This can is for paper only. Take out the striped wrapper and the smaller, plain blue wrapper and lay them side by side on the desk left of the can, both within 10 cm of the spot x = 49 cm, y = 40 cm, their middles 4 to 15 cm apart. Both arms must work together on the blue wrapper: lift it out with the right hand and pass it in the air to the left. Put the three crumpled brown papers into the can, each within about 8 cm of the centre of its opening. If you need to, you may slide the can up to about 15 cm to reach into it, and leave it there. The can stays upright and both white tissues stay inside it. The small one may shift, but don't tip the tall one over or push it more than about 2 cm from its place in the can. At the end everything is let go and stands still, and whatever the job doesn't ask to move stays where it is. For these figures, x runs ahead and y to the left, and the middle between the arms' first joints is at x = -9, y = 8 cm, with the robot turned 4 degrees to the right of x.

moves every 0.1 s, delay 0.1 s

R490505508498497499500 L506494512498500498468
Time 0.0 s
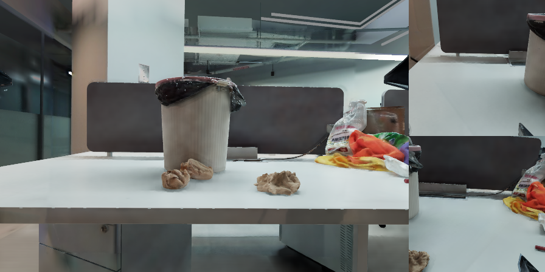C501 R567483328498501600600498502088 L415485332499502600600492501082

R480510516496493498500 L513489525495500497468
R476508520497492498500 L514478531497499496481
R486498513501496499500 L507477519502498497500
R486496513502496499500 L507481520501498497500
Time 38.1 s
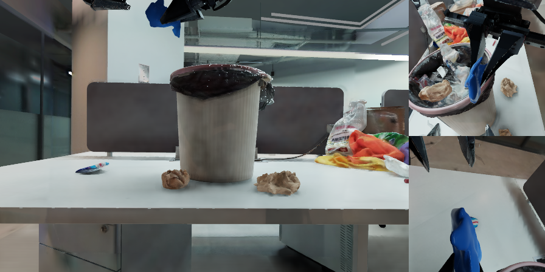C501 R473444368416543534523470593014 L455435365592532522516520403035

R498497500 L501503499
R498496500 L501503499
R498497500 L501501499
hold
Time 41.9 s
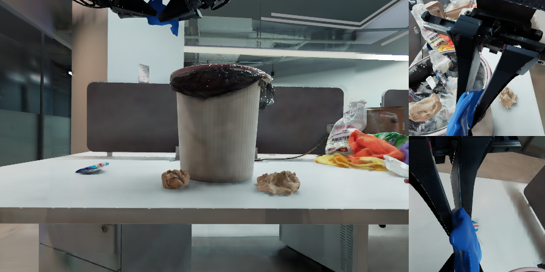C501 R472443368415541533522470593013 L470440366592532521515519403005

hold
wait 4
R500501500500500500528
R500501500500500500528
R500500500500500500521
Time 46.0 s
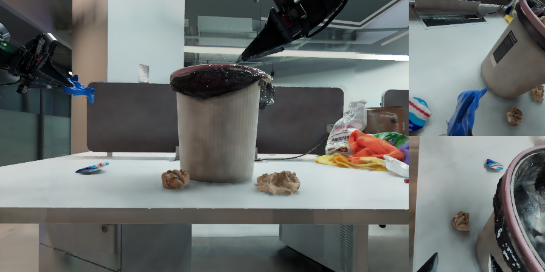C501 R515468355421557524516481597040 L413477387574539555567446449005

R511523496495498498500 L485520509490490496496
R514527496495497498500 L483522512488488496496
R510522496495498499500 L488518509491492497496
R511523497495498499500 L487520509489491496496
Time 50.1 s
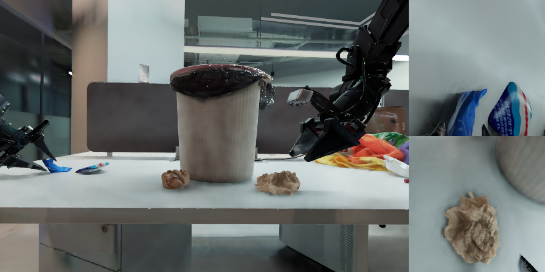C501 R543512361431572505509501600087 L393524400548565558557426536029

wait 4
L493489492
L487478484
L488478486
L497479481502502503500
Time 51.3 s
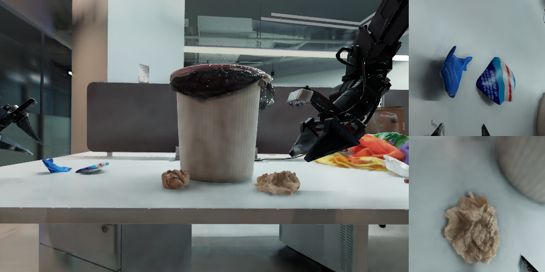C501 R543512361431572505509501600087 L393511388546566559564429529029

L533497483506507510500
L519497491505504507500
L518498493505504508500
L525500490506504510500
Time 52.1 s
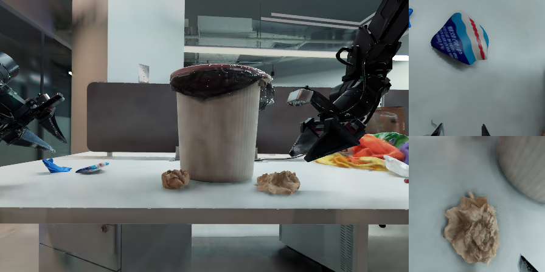C501 R543512361431572505509501600087 L413510378541568560580441511029

L535502489506506511500
L521500494505503507500
L518501495505502507500
L524502493506503509500
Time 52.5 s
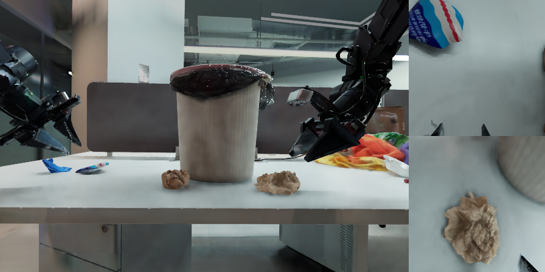C501 R543512361431572505509501600087 L424511374538569561586449503029

L535502490507506510500
L521500495505503507500
R496507501500498500500 L519500495505502507500
R493514503500496500500 L525501493506503509500
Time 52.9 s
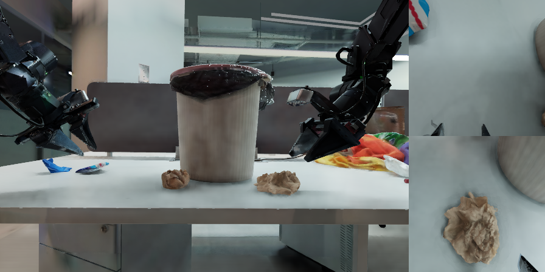C501 R542514361431572504508502600087 L436512370536569563591460493029

R491519504501495500500 L535502490507506510500
R493511505502497499500 L520501495505503507500
R494509505502497499500 L518500495505502507500
R493512504502497499500 L524500493506503509500
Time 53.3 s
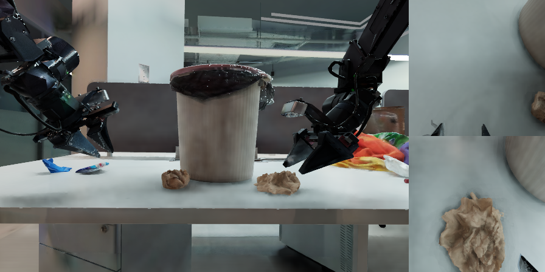C501 R539519361431572501504502600087 L445512367533569564594468486029

R493516503501497499500 L535501489507505510500
R495510503 L520501495505502507500
R495510502 L518500496505502507500
R494511502502498499500 L524500493506503508500
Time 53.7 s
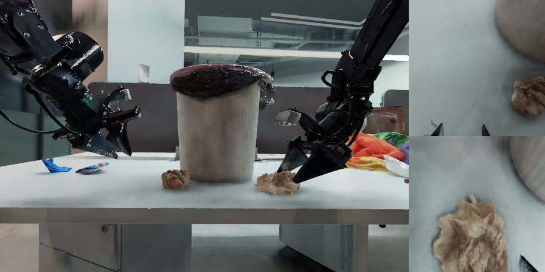C501 R537523362430572500501502600087 L456513363531569566595479478029

R494514502 L532501490507505509500
R496510501 L520502494505502507500
R497508502 L514502497504500506500
R497507502 L514502497504501505500
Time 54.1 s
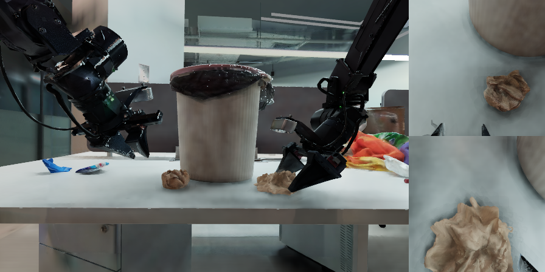C501 R535527362430572499499501600087 L466513359529568568595489470029

R497508502 L515501496504501505500
R497507501 L512500498504501504500
R498506502 L509499499503500504500
R499505502 L507499500503500503500
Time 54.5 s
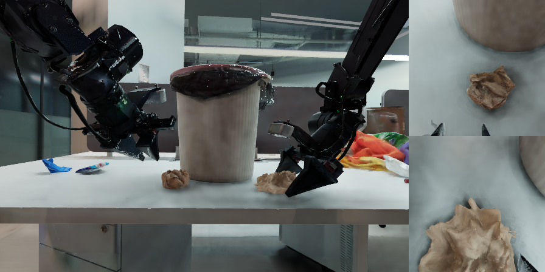C501 R534528362430571499499500600087 L472513357528567569594495466029

R499505501 L506500500503500503500
R499506501 L505501500502500502500
R500507500 L506500500502499502500
R500508500 L507500500503499502500
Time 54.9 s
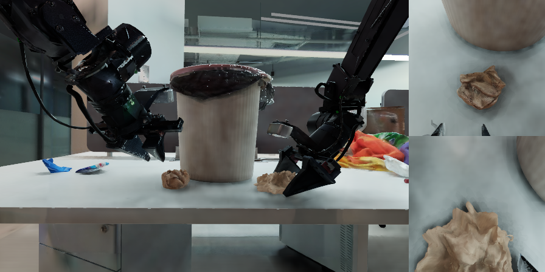C501 R533528362429571500500500600087 L474514356528566569593498464029

R501508500 L503501500
R502508500500499497500 L500500502
R502508500500499497500 L498500503
R503508500500499496500 L498500502
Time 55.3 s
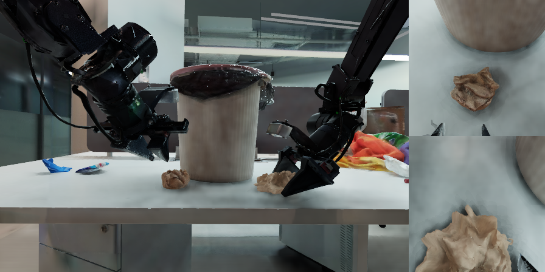C501 R532528362428569500500500600087 L476514356528566570593499464029

R504508499500500495500 L498500502
R503507499500500496500 L499500502
R503508499500500496500
R504508499500499496500
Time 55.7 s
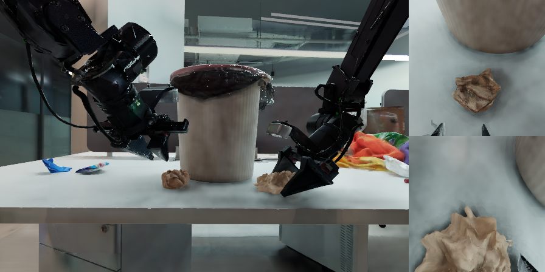C501 R532528362428569500500500600087 L475514356527565571594500465029

R504507500500499495500
R504507499500500495500
R504508499499500495500
R504507500500500496500
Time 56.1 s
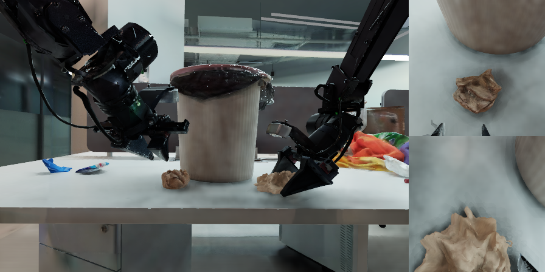C501 R532528362428569500500500600087 L475514356526565571594500465029

R504507499500500496500
R504505499500500496460 L499500500499500500540
R504503500500499496460 L500500500499500500540
R505503500500499495460 L500501500499500500540
R504503499500500496460 L500500500500500500526
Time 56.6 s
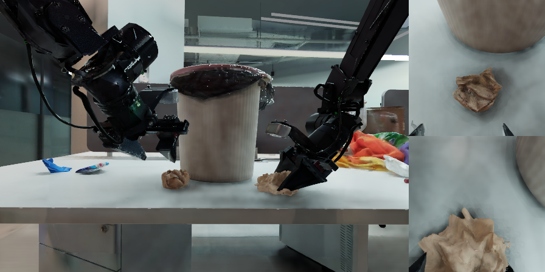C501 R532528362429570499499500600054 L475514356526566571594500465075

R504503499499500497460 L500499500500500500513
R504503499500500497460
R509489497500500497460
R513475494
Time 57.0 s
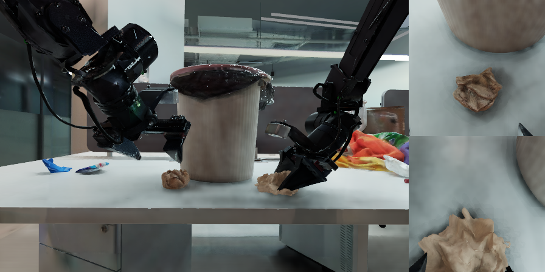C501 R532528362430572499499501600054 L475514356526566571594500465087

R511473494
R505465497501504502490
R503460496501508503490
R503455495501510503490
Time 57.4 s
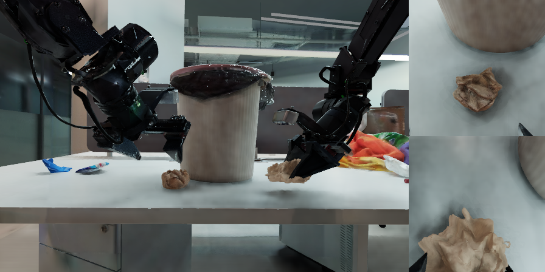C501 R537519359433574501503501600054 L475514356526566571594500465087

R502455496501511503490
R499456494500511502490
R497456494499510502490
R496456495499511502490
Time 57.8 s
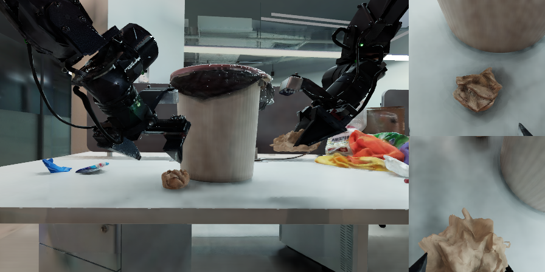C501 R538502357435575511518501598054 L475514356526566571594500465087

R495455496500511503490
R494454497501511503490
R493454499501510502490
R492455500500510502490
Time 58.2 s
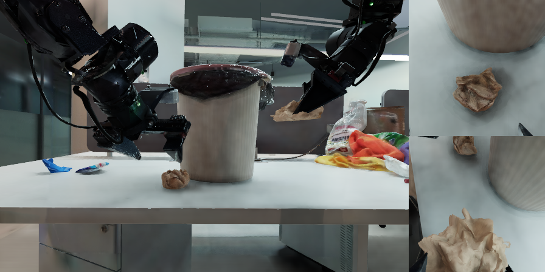C501 R537490356437576519530501596054 L475514356526566571594500465087

R491455501500511502490
R490456502500511503490
R488456504500511503490
R488457505500510502490
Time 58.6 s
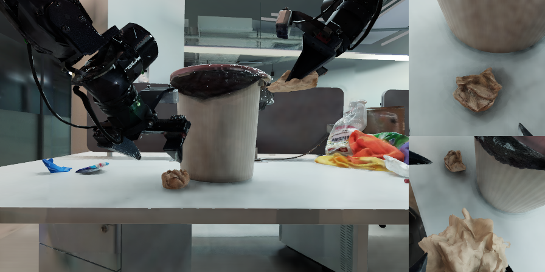C501 R534475357441576527542501591054 L475514356526566571594500465087

R485459509500510502490
R483461513500511502490
R483465514500511502490
R481469518500511502490
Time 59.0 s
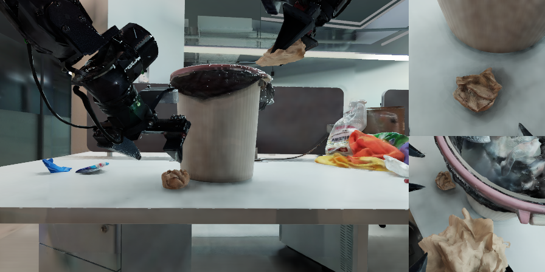C501 R529462362446577535554500584053 L475514356526566571594500465087

R479473522500511502490
R477477523499510502490
R477483524499510503490 L504507505500503500500
R475488526500511503490 L508514509500505500500
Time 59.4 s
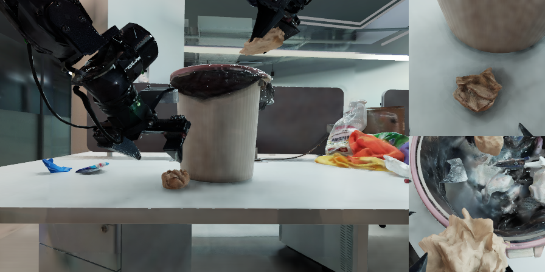C501 R520454373452577542566500575053 L476515357527566570593500464087

R475491527501511503490 L510517511500507500500
R474496526502510504490 L509516512501506500500
R474501525504510505490 L510514512501505500500
R473502527506510506490 L509514510501505500500
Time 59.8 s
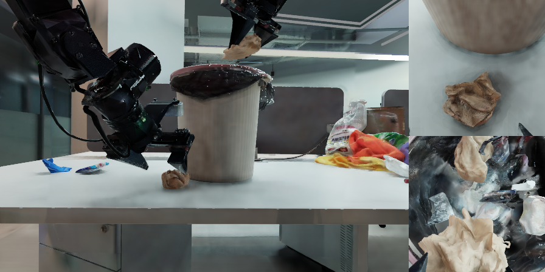C501 R511457382458577548575500566053 L479521361531566568591500458088

R474506526505510505490 L508514510501505500500
R478511522503510503490 L506514509501504500500
R482511518502509502490 L506511507
R485504514503506503490 L504508505
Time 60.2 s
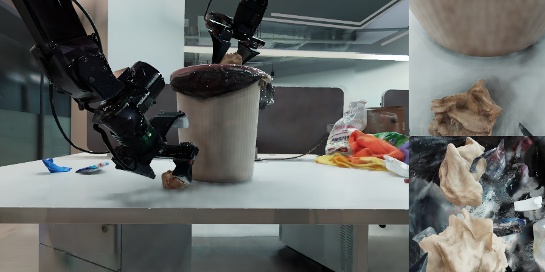C501 R504465389464577553582499557053 L481526364534566567590500455088

R490501510502503503490 L504508505
R494501507502501503490 L503508505
R495502505501500502490 L503508504
R495500504 L503506504
